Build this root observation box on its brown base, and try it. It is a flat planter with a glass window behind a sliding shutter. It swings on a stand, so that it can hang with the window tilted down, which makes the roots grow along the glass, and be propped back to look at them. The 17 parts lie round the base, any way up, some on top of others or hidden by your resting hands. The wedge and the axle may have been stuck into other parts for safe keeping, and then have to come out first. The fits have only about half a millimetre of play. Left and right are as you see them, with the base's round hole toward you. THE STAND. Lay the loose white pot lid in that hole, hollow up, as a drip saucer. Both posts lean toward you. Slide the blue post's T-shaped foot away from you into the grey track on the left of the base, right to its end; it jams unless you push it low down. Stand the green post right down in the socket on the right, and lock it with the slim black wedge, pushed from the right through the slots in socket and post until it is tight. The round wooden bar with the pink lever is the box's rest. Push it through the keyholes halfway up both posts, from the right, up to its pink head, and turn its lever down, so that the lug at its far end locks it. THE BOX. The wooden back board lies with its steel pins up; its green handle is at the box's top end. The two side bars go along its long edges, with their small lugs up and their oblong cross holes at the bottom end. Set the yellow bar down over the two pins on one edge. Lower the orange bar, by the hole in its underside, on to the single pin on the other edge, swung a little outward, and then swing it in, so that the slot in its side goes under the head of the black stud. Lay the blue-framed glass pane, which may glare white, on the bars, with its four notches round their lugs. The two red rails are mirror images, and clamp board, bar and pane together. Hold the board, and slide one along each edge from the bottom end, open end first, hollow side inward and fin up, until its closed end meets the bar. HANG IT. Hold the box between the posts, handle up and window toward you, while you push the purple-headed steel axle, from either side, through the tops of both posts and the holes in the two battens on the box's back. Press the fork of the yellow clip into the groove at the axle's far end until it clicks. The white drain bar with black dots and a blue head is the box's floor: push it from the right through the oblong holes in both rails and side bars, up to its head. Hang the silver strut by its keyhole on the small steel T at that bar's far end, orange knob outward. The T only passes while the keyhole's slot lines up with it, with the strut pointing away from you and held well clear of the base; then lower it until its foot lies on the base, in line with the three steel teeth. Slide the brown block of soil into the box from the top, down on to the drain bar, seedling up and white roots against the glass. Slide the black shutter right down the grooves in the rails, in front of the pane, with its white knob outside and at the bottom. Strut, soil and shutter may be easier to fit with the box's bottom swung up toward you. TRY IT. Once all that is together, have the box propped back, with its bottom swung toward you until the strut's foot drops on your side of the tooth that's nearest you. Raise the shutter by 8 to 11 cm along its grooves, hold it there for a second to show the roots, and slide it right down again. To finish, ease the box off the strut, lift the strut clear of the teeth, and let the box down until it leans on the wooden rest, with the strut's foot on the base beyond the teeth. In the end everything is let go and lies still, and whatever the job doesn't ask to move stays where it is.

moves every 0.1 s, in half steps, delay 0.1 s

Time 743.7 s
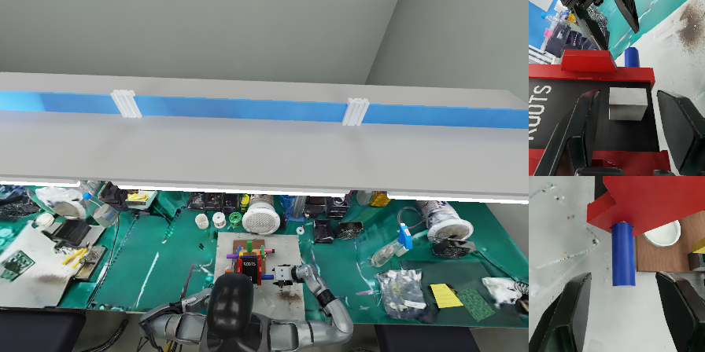C550 R515742313429570508497486599044e566700266 L492739304590526534502578437041e409718269

L502496500
hold
L502496500
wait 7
L499490494494512499500
L495482488486522495500
L492476483477530494500
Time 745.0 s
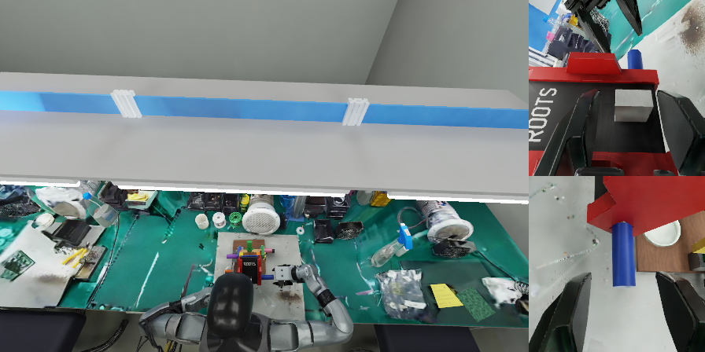C550 R515742313429570508497486599044e566700266 L492738304592525531500578437041e408717270

L492476483473532492500
L492474483473532492500
L491474485473530494500
L489472485473530494500
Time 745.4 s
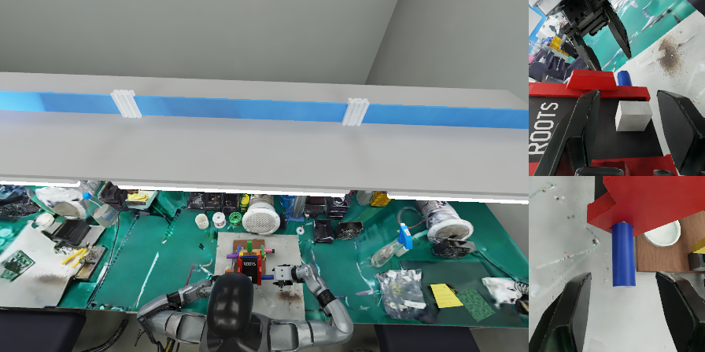C550 R515742313429570508497486599044e566700266 L491734301596525512491570429041e407713273

L489472487473530492500
L456466504469514491500
L421460519465498491500
L404470545463480489500
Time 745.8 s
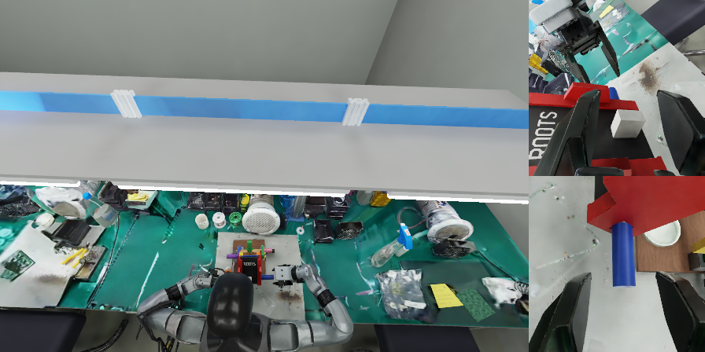C550 R515742313429570508497486599044e566700266 L486729299597523492480556420041e407710275

L407480564466472483500
L416516576465468493500
L418544577464468505500
L429574564464472523500
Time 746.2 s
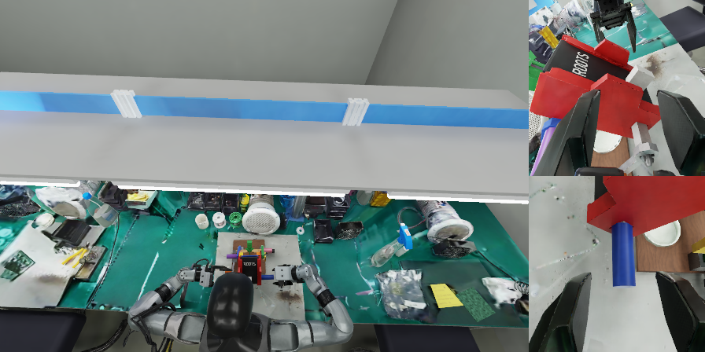C550 R515742313429570508497486599044e566700266 L471729308598518502495537407041e405704272

L435592556465474535500
L442602543468480547500
L443608537470484553500
L460574522481490538500
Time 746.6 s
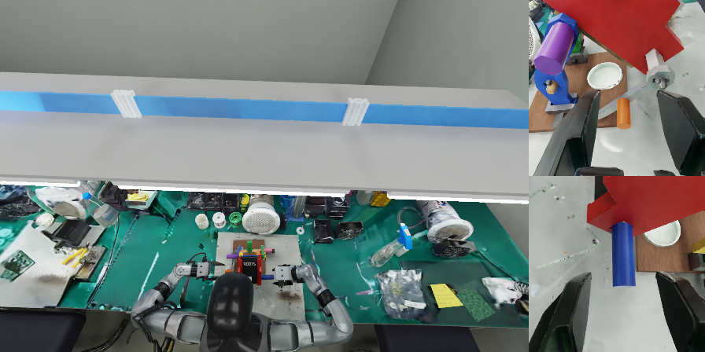C550 R515742313429570508497486599044e566700266 L461744317592538509502518402041e406706274

L475538510492494519500
L486510505499498506500
L490502505
L492500505
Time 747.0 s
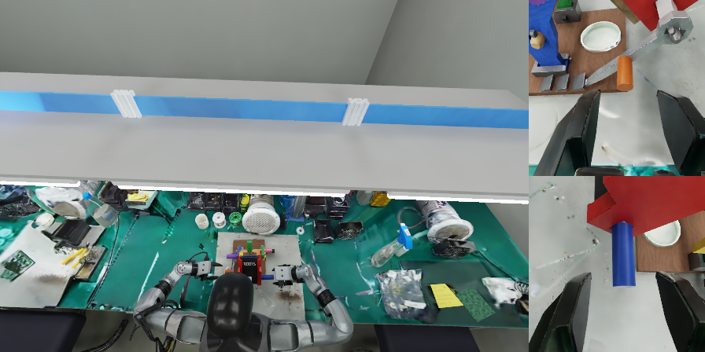C550 R515742313429570508497486599044e566700266 L458751318587549508503512401041e406707275

L495498506
L495498506
L495498506
L495498506
L495498506
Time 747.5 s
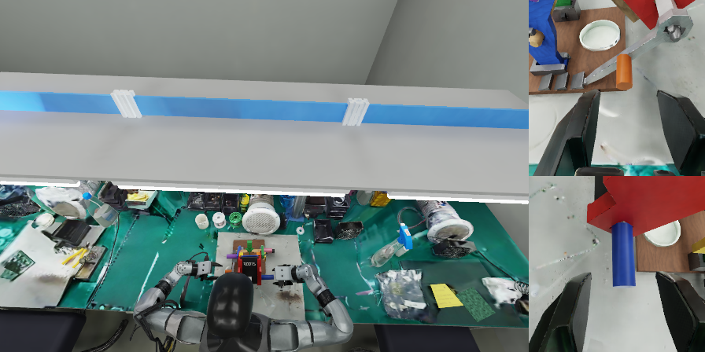C550 R515742313429570508497486599044e566700266 L458752318586550508503512401041e406707275

L494498505
L494498505
L494496505
L494496505
R494506501 L503500506
R490512501500498500500 L509504507500500502500
R488516501 L515506507
R488516501500496500500 L512508505500500504500
R492516501 L510508505
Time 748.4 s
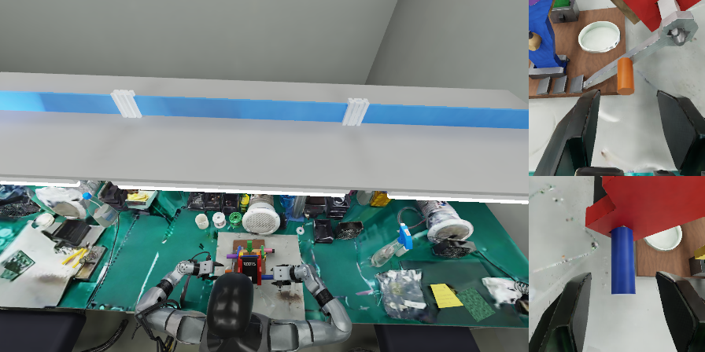C550 R513744313428569507496486599044e565702267 L460752319586550507502511401041e407708276

R492514501 L510506505
R492512499 L510504505
R492512501 L508504505500500504500
R492510499 L506504505
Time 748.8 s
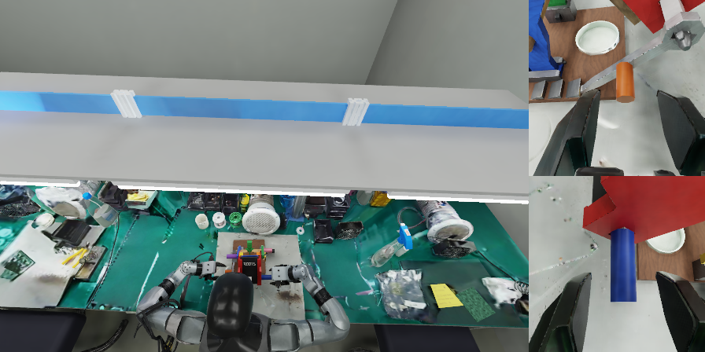C550 R512746313428569507495486599044e564704268 L462754319586551507501511401041e407709277

R492510499 L506504505
R494508499 L505504506
R492508499 L505502506
R494506501 L503500506
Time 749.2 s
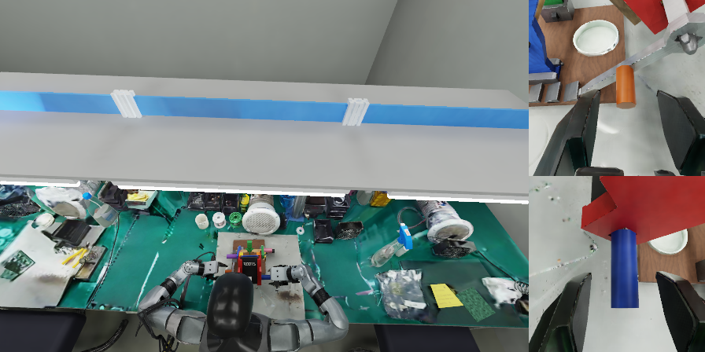C550 R511747313428569507496486599044e564706268 L464755319585552506501511401041e408710278

R492506499 L503500506
R494506499 L505502506
R494506499 L506502505
R492506499 L505502506
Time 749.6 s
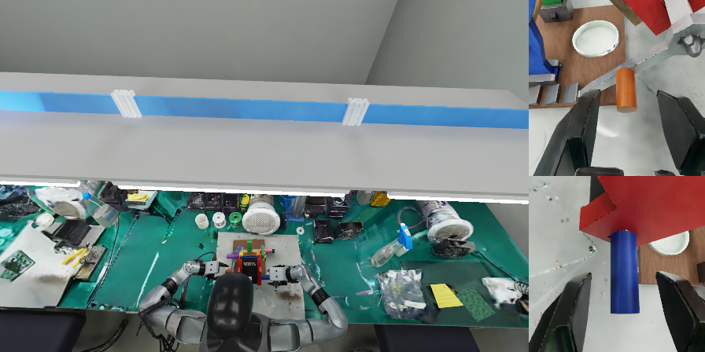C550 R510748313428569507496486599044e564706269 L465755319585552506501511401041e408711278

R492506499 L505502506
R492506499 L505502506
R492506499 L505502506
R492508499 L505502506
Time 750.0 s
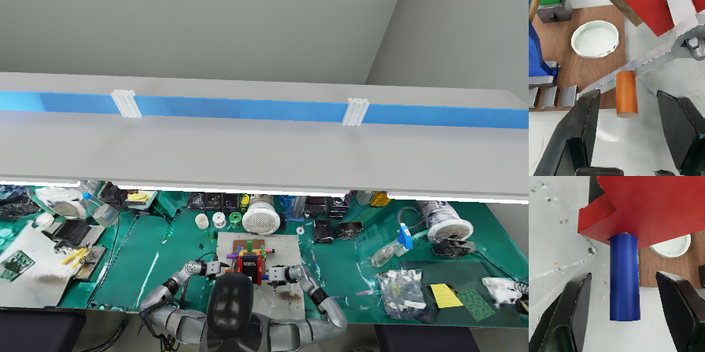C550 R509749314428569507496486599044e563707269 L466756319585552506501511401041e408711278

R494506499 L503500506
R496502498 L499498506
L498498504
L498498504
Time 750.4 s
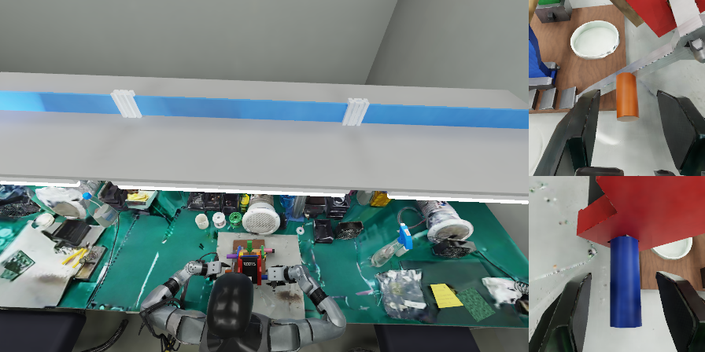C550 R508750314428569507495486599044e563708270 L466756319585552506501511401041e409712279

L498498504
L498498504
L498496504
L498496504
L498498504
L498498504
L498498504
L498498504
L498498504
R500500500500498500495 L498498504502500500495
R500500500500498500495 L498498504502500500495
R500502500500498500494 L498498504502500500494
R502502500500500500494 L500498502500500500494
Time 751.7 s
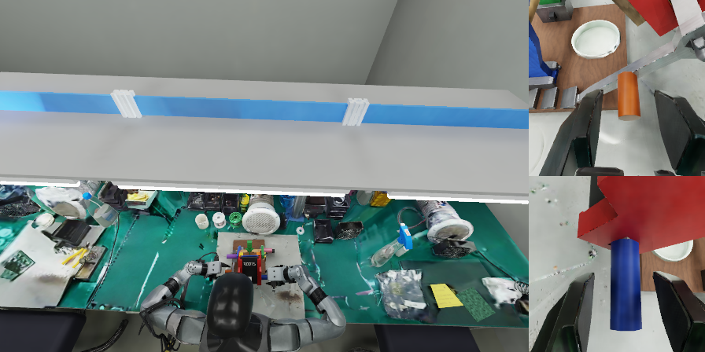C550 R508750313428569506495486599039e563708270 L466757320585552507501511401037e409712279

R502502500500500500494 L500498502500500500494
R502500500500500500494 L500498502500500500494
R502500500500500500494 L500498500500500500494
R502500500500500500494 L500498500500500500494
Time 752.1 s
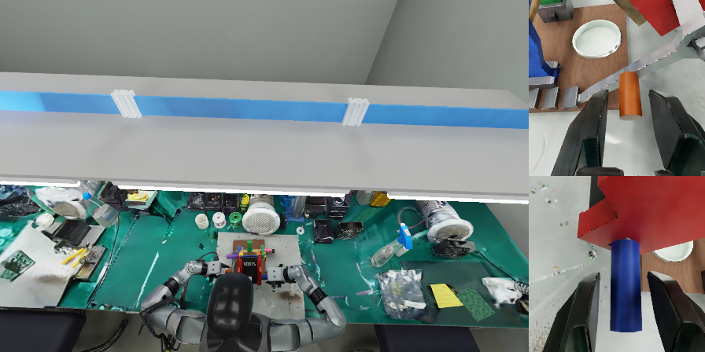C550 R508750313428569506494486599031e563708270 L466756320585553507501511401028e409712279

R502502500500500500494 L500498500500500500494
R502502500500500498494 L498498502500500500494
R502502500500500498494 L498498502502500500494
R502502500500500498494 L498498502502500500494
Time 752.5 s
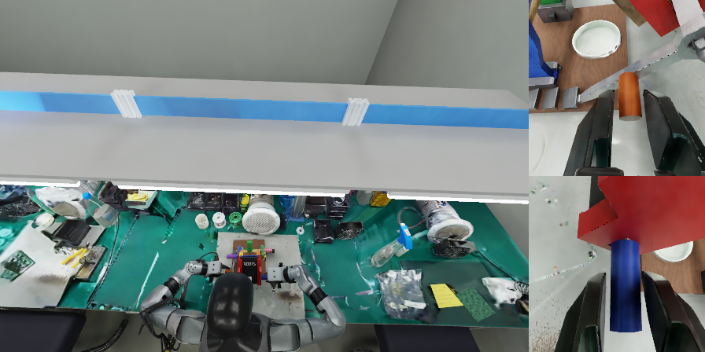C550 R508750314428569506494486599023e563708270 L466756320585553507501511401020e409712279

R502500500500500500494 L498498502502500500494
R502500500500500500494 L498500500500500500494
R502500500500500500495 L498500500500500500495
R502500500500500500495 L498500500500500500495
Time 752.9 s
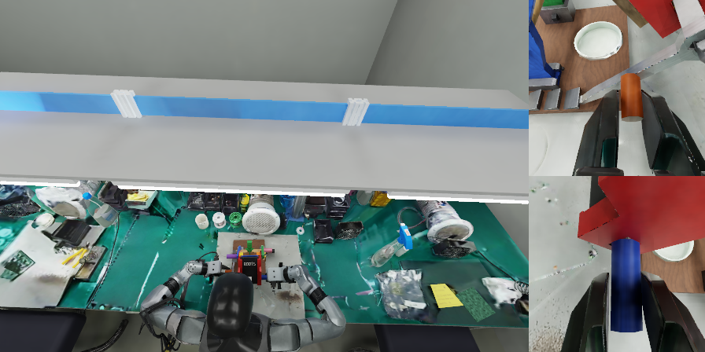C550 R508750313428569506494486599019e563708270 L466756320585552507501512401014e409712279

R502500500500500500507 L498500500500500500495
L498500500500500500507
hold
hold
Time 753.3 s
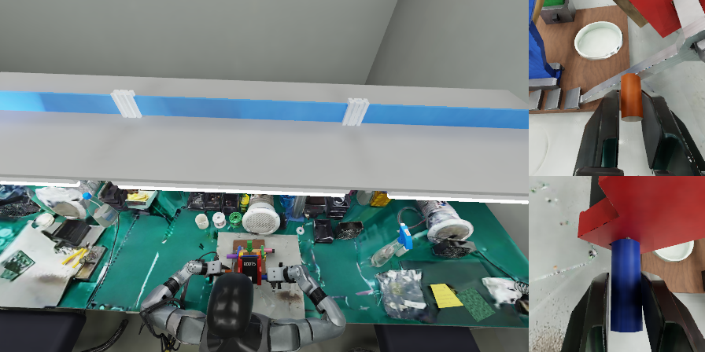C550 R508750313428569506494486599019e563708270 L466756320585552507501512401014e409712279

hold
R498494496494500501500 L500498496496496496500
R495488490490498501500 L499494492491494491500
R495484490484500501500 L501492488487496491500
R495482490482500502500 L501490486488498495500
R495486492488500501500 L501490492500500498500
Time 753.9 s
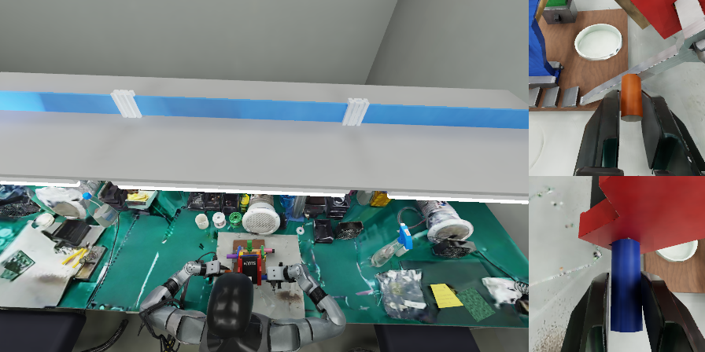C550 R508749313429570502494491599019e563707271 L466755319586550508504508400014e408711278

R496490496 L502490500514500499500
R496494498 L504490504524500500500
R496494498 L505488506530502501500
R494502505508498503500 L505494508526502500500
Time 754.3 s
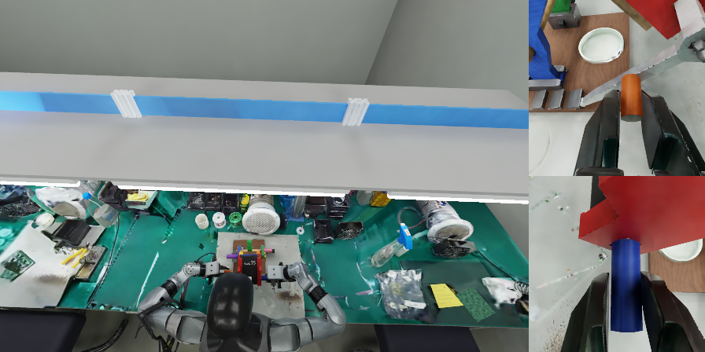C550 R508748312429570500495495600019e563707271 L466754320586549512505515401014e408710277

R495508508518498504500 L503502510524502500500
R495514512526498504500 L501508514522502500500
R495514512528498502500 L501510514520502500500
R495512514528498502500 L501510514520500500500
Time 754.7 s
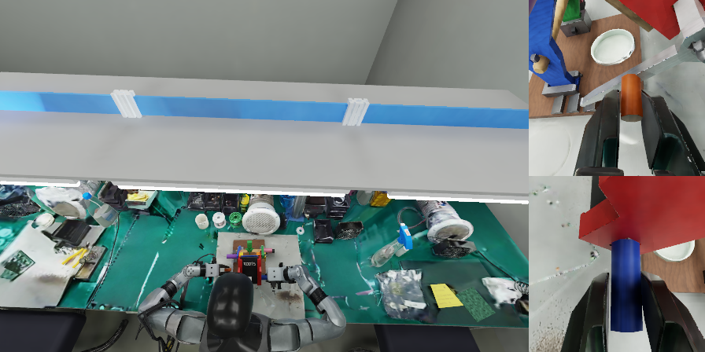C550 R508750313428569507495485599019e563708269 L466754322586548518504529404014e408712276

R495512514526498502500 L501510514518500500500
R493512515526498504500 L501510516518500498500
R493514517528498502500 L501512516516502499500
R493512515526496502500 L501510516516502501500
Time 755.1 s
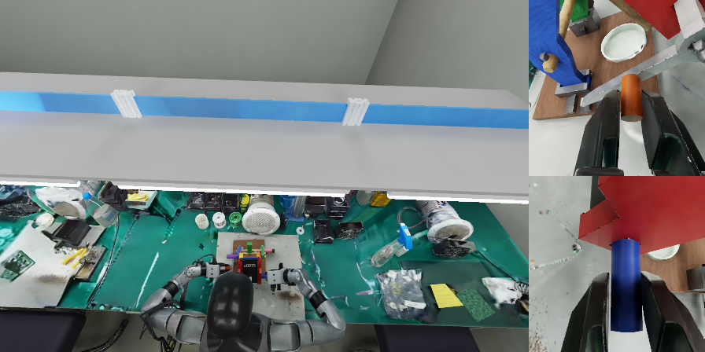C550 R508753316428567518495470595019e563710267 L466756325586546524504539408014e409715277

R493512513524496502500 L501508514514502501500
R493512513522498502500 L501506514512500501500
R493512513522498502500 L499506514512500501500
R495506506516498503500 L501504510508502501500
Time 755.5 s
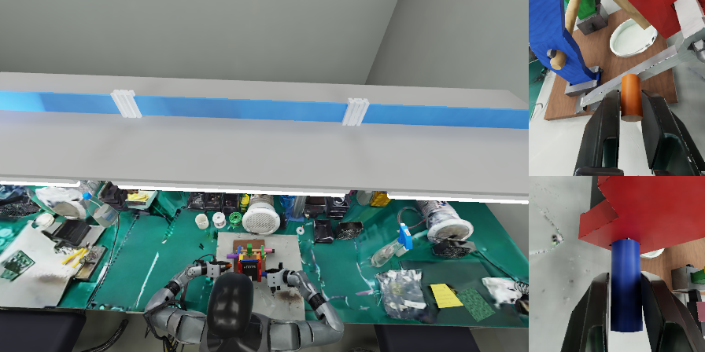C550 R507755319428563527495456590019e562713266 L465758328586544527504547412014e411717278

R495506506514498503500 L503504508508502499500
R495506506514498503500 L501506510506502499500
R495506506514498501500 L501504510506500499500
R495506506512498501500 L501504508506500501500
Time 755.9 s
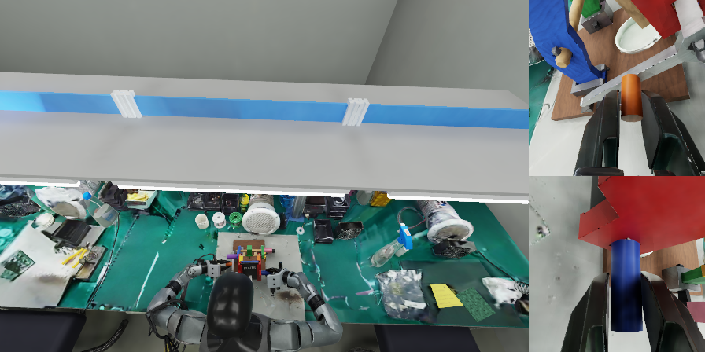C550 R507756321427560533495447585019e561714266 L466758330586542529504551414014e412719279

R495506506512498501500 L501504508
R495506506512500503500 L501504510506502501500
R494506505510500501500 L501504506
R494504503508498501500 L500504504
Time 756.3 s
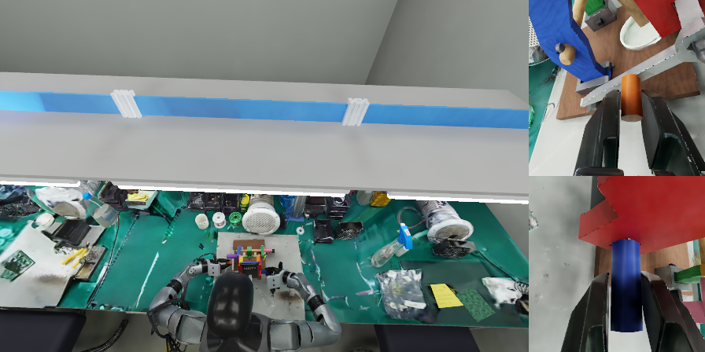C550 R507757322427558537495442581019e560715265 L465759331585542530504553415014e413720279

R494504503508498501500 L502504504498500500500
R494504505508498501500 L503506506
R494504505508498501500 L501506506
R494504505508498501500 L501506506
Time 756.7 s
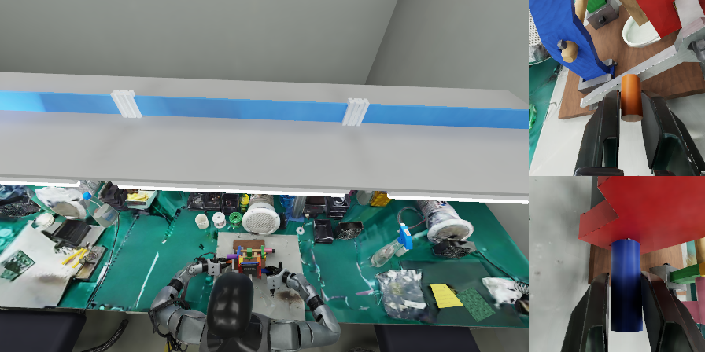C550 R507757324427555540495437577019e560717265 L465759333585542531504554416014e414721280

R494504503508498501500 L500506504
R494504503508498501500 L500506504496500498500
R494504503508498501500 L502506504
R494504503508500501500 L501506506494500501500
